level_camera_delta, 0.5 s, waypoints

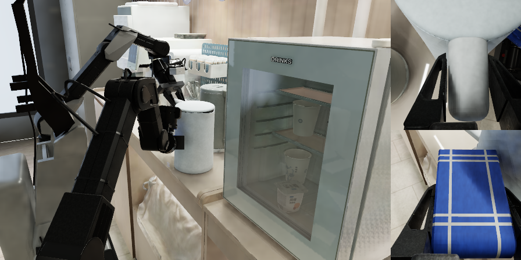R -86 379 939, -1 40 92, 100 0 1, 52. L -56 282 1080, 47 69 -55, -76 0 -65, 32. Camera 494, 0 33 94, 100 -1 0

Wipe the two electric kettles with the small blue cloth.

R510579496507503500459 L494511496498501506468
